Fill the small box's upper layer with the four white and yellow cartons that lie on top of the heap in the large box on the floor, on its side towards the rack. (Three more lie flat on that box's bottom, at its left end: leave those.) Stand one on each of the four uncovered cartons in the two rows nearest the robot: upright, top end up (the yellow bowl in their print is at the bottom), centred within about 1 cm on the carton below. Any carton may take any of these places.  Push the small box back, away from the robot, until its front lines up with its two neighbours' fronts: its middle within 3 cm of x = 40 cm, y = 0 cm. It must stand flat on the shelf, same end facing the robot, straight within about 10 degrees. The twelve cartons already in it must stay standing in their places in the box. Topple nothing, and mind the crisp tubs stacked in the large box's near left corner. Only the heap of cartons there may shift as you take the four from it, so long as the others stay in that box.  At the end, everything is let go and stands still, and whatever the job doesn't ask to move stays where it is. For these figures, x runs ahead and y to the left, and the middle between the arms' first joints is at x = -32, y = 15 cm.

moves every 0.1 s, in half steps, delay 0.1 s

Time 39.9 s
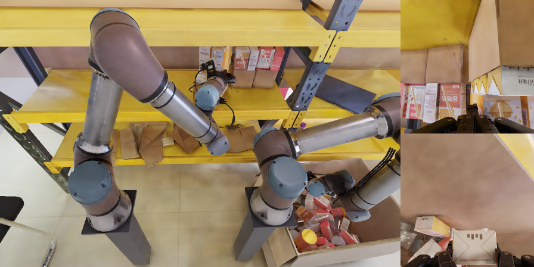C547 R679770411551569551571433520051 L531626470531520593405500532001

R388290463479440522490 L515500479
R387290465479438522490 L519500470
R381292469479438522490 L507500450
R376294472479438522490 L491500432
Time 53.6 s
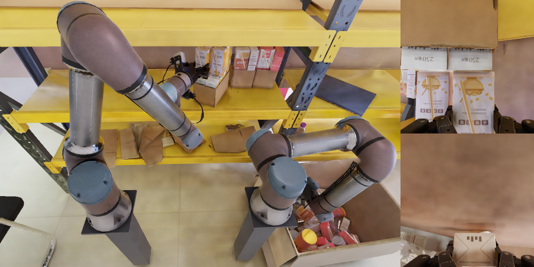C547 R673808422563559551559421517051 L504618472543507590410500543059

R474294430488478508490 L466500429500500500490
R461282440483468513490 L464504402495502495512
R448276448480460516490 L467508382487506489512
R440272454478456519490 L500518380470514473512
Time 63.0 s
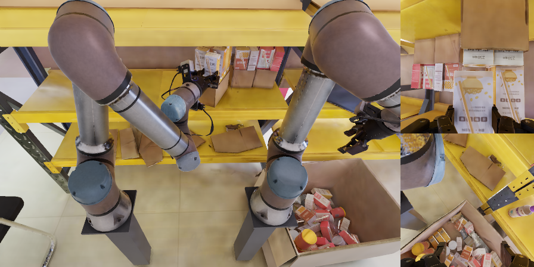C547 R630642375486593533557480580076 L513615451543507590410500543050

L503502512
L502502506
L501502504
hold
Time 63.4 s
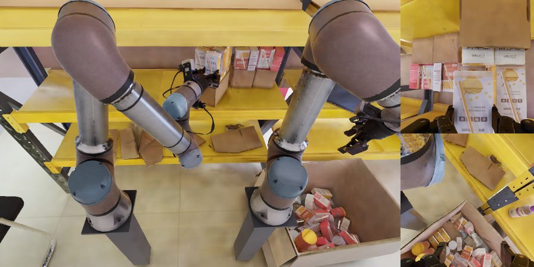C547 R630642375486593533557480580076 L514615453543507590410500543050

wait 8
L504502507
L506506515
L514506529
L519508540
L521506546
L522506550
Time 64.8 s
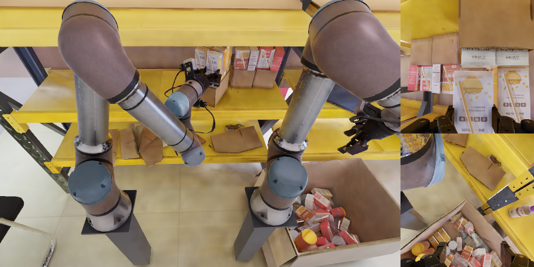C547 R630642375486593533557480580076 L515616456543507590410500543050

L519508547
L514508542
L509510531
L503512520
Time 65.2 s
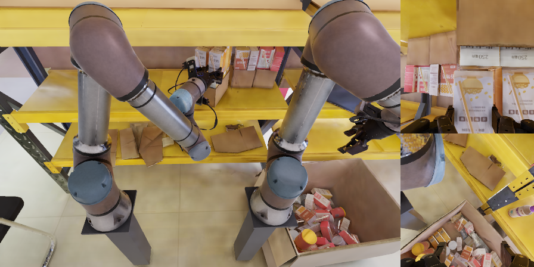C547 R630642375486593533557480580076 L518617462543507590410500543050

L501508510
L499506504
R500500500
hold
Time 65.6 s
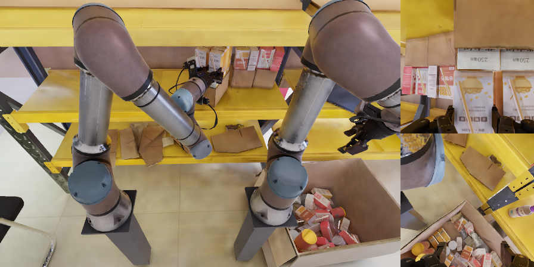C547 R630642375486593533557480580076 L518618463543507590410500543050

R500498500 L500500500500500500514
L500500500500500500505
R500500500 L496500493500500500505
L491500484500500500505
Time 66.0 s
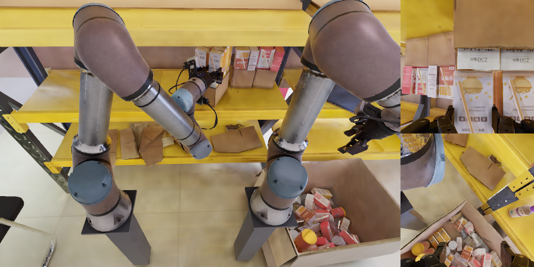C547 R630642375486593533557480580076 L518618463543507590410500543051

L482500464
L474500445
L465500427
L459500414
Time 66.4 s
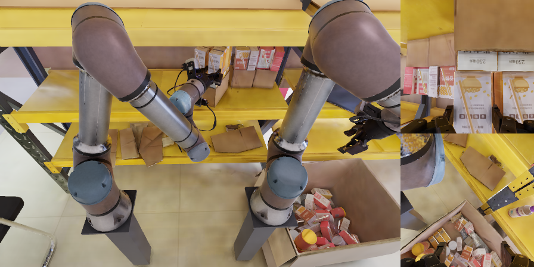C547 R630642375486593533557480580076 L516618460543507590410500543055

L462498421
L467498434
L477498454
L486498473
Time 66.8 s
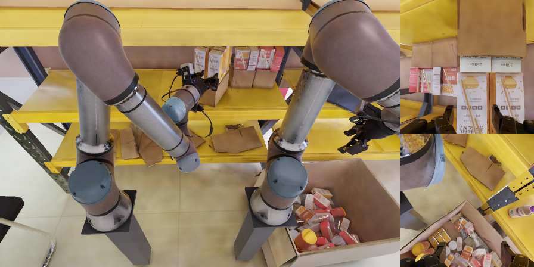C547 R630642375486593533557480580076 L512618451543507590410500543055

L491498484
L495500491
L496500495
hold
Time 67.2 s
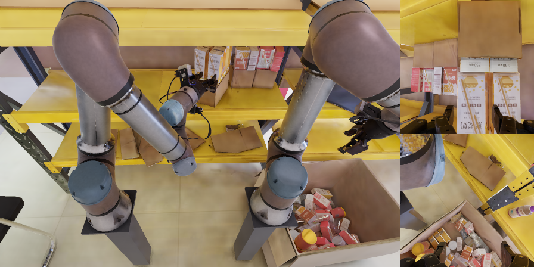C547 R630642375486593533557480580076 L511618448543507590410500543055

hold
hold
L498510501496500501526
L496522501494500502526
L491558505485500506526
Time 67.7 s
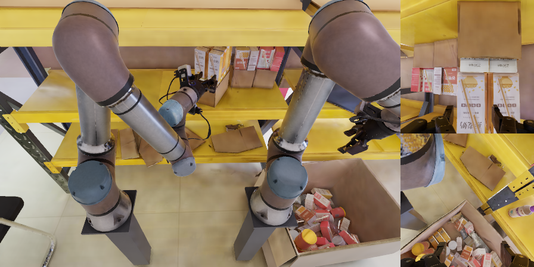C547 R630642375486593533557480580076 L510618448543507590410500543055

L486590508476500511526
L478628512467500515514
L475654515460500519500
L471672516456500522500
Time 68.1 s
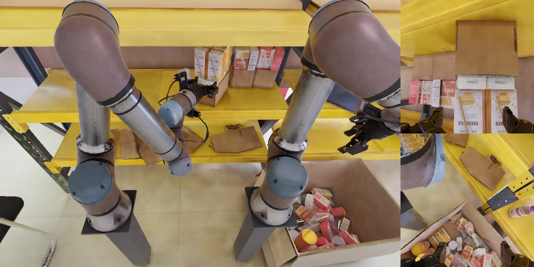C547 R630642375486593533557480580076 L509627449543516589410500543081

L469680517453500524500
L475668522456500521500
L481654528460500519500
L497618542469500515500
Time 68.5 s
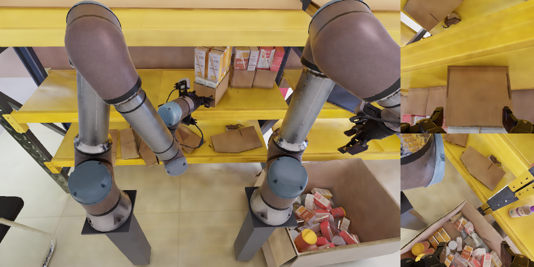C547 R630642375486593533557480580076 L506647451541536584410500544081

L512588557478500510500
L517556553485500506500
L520532548491500505500
L516516537497498503500
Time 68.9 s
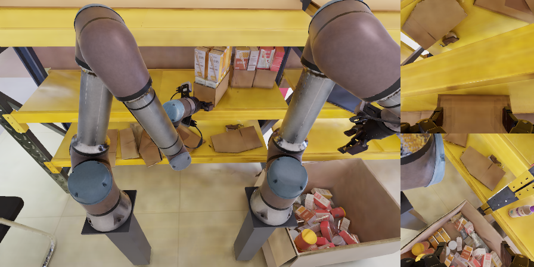C547 R630642375486593533557480580076 L506659456539547580410500543081

L514506529
L513500523500496500500
L512496520502494499500
L512494520502492499500
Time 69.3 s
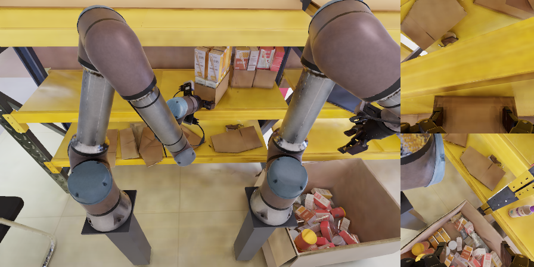C547 R630642375486593533557480580076 L508660460538548579410500543081

L514494521502492499500
L516494520502490499500
L517494522502490499500
L517494524502490499500
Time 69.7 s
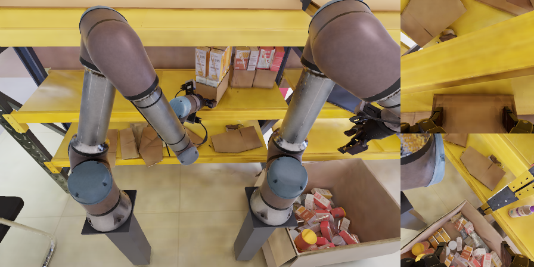C547 R630642375486593533557480580076 L510660462535547581408500540081

L519494524502490499500
L518494526502488499500
L520492526502488499500
L518492526502488499500
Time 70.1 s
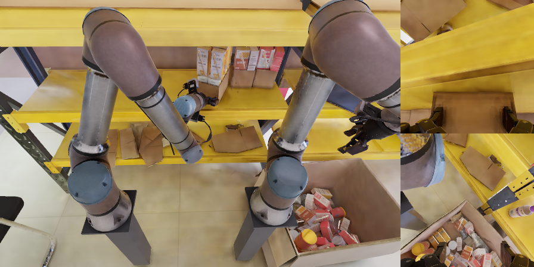C547 R630642375486593533557480580076 L512659465532546583407500536081

L518492526502488499500
L518494526502488499500
L518494526502488499500
L518494526502488499500
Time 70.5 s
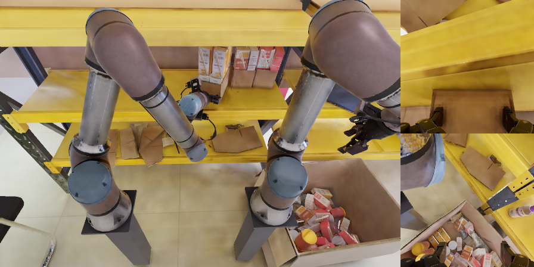C547 R630642375486593533557480580076 L514658468528546584405500531081

L516494527502488499500
L516494527502490499500
L516494529502490499500
L516494529502490499500
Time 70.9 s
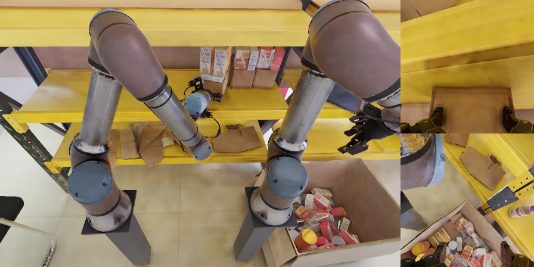C547 R630642375486593533557480580076 L516657471524545586404500527081

L516494529502488499500
L514494529502488499500
L514494529502488499500
L512494528502488499500
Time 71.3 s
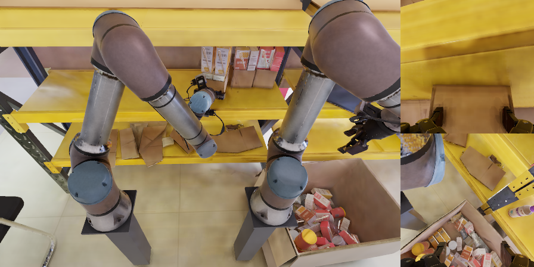C547 R630642375486593533557480580076 L518656474521544587403500523081

L512494528502488501500
L512492530502488501500
L512492530502488501500
L510492530502490499500
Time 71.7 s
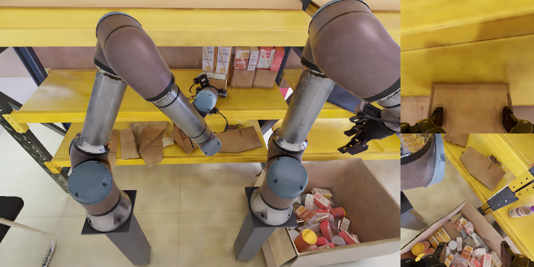C547 R630642375486593533557480580076 L519655477516543589402500518081

L510494530502490499500
L509494531502490499500
L507494531502490499500
L507494531502490499500
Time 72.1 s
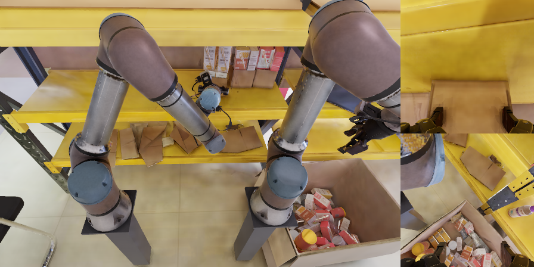C547 R630642375486593533557480580076 L521654480513542590401500514081

L505494534502490499500
L505494534502490499500
L505494534502490501500
L505494534502490501500
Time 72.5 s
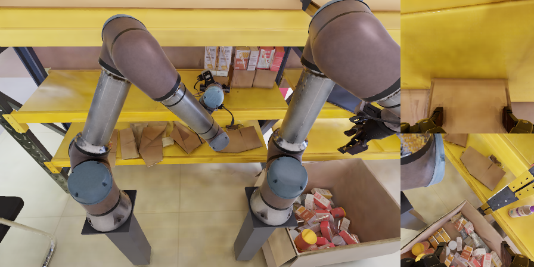C547 R630642375486593533557480580076 L522654483510542590401501511081

L505494532502490501500
L505494532502490501500
L503494532502490499500
L503494532502490499500
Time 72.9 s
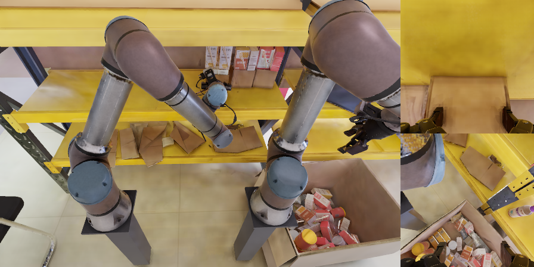C547 R630642375486593533557480580076 L523653487506541591400500507081

L503494534502490499500
L503492534502490499500
L503492534502490501500
L501492535502490501500
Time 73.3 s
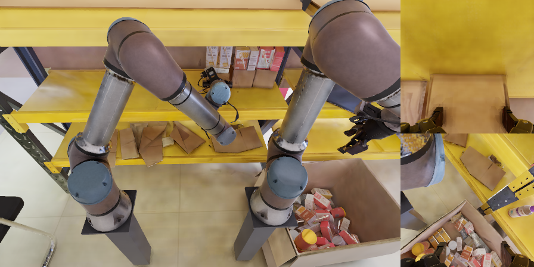C547 R630642375486593533557480580076 L524652490503540592400500503081

L501494533502490501500
L501494533502490499500
L500494531502490499500
L499496525502492499500
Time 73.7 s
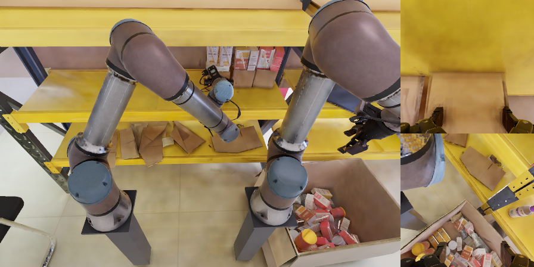C547 R630642375486593533557480580076 L524651494500539592400500499081

L499498517
L498498499
L497498482
L499496444498498501500
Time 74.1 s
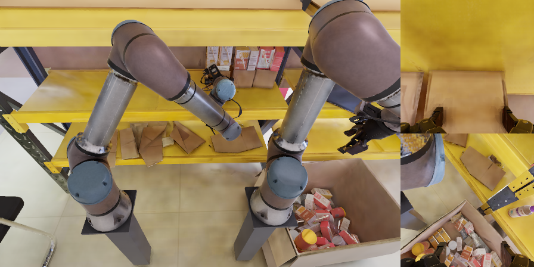C547 R630642375486593533557480580076 L525651496497539592400500497081

L502494408
L506492378
L505492362496500501500
L505494376
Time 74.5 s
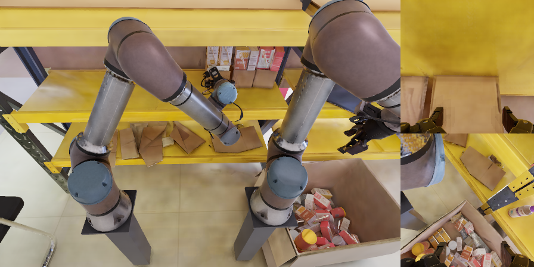C547 R630642375486593533557480580076 L525650486497539592400500496081

L503494398
L502496431
L501498458
L500498477
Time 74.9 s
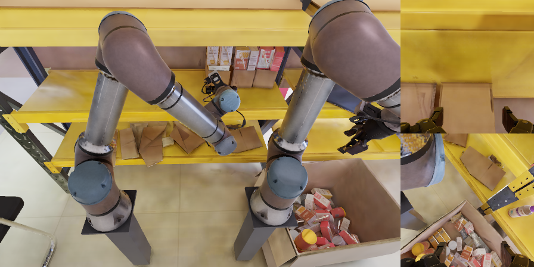C547 R630642375486593533557480580076 L525649473497540591400500496081

L499500490
L499500496
hold
hold
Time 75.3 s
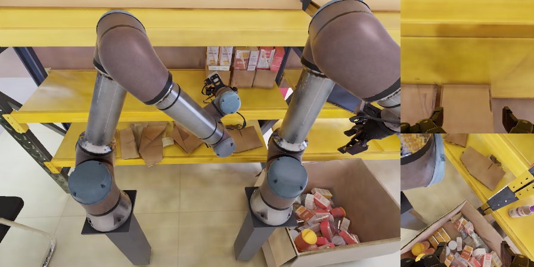C547 R630642375486593533557480580076 L525649471497540591400500496081

hold
L493492506502502499460
L488486510504502499460
L468466528510506499460
L450448543515508500490
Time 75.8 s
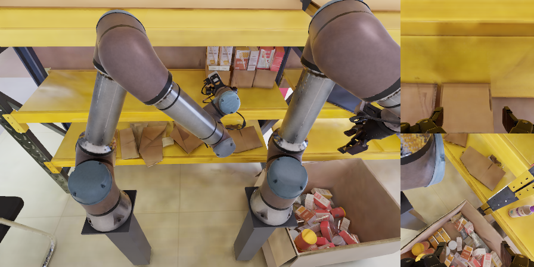C547 R630642375486593533557480580076 L525648472497540592400500497075

L426422564523512500460
L406402580527516501460
L402400589529516500460
L403400591529516500460
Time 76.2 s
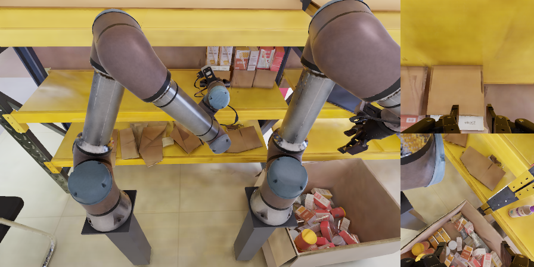C547 R630642375486593533557480580076 L517640479502532595400501502036

L424424594523512500468
L446444598516508500481
L468466594510504499495
L483482590506502500500
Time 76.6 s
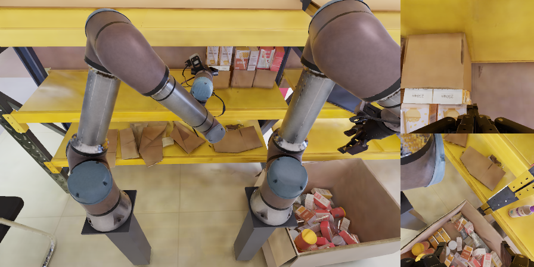C547 R630642375486593533557480580076 L508630490507523597400500507001

L497490571
L508496552
L513498534
L518500520
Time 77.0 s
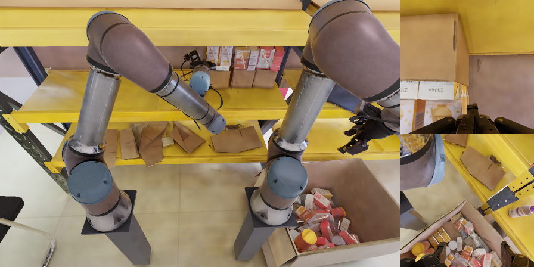C547 R630642375486593533557480580076 L507628498508521597400500508001

L518502512
L517502508
L514502504
L513502503
